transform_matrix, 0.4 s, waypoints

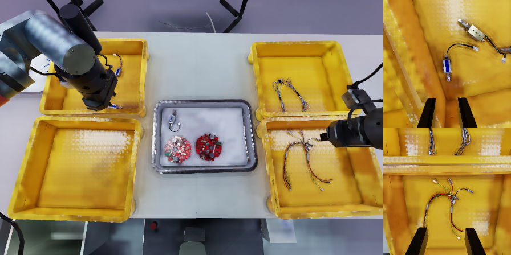R 244 -375 150, 10 1 -99, 3 -100 -1, 45. L 378 278 91, 1 4 -100, 97 -23 0, 24. Camera 130 17 611, 29 -1 -96, 1 -100 1
right matrix: 0.994 0.028 0.104 0.244 0.027 -1.000 0.009 -0.375 0.104 -0.007 -0.995 0.150; gripper: 0.045
left matrix: 0.225 0.974 0.009 0.378 0.974 -0.226 0.036 0.278 0.037 0.001 -0.999 0.091; gripper: 0.024

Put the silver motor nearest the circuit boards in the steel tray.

left matrix: 0.100 0.995 -0.011 0.386 0.995 -0.100 -0.008 0.302 -0.009 -0.010 -1.000 0.072; gripper: 0.025
